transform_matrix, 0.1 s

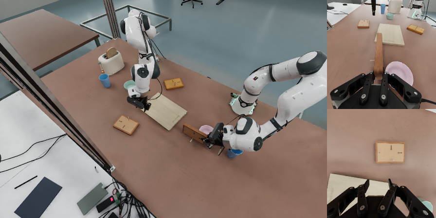R 560 -70 133, 9 -14 -99, 17 -97 15, 66. L 477 417 102, -4 -70 -71, -100 -2 7, 23. Camera 1017 493 1056, -48 -37 -80, -60 80 -1
right matrix: 0.981 0.172 0.087 0.560 0.183 -0.974 -0.137 -0.070 0.061 0.150 -0.987 0.133; gripper: 0.066
left matrix: 0.061 -0.997 -0.041 0.477 -0.715 -0.015 -0.699 0.417 0.696 0.072 -0.714 0.102; gripper: 0.023

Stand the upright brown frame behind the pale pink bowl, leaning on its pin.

right matrix: 0.992 -0.025 0.127 0.574 -0.008 -0.991 -0.137 -0.073 0.129 0.134 -0.982 0.141
left matrix: 0.000 -1.000 0.008 0.514 -0.703 -0.006 -0.711 0.455 0.711 -0.006 -0.703 0.117; gripper: 0.000
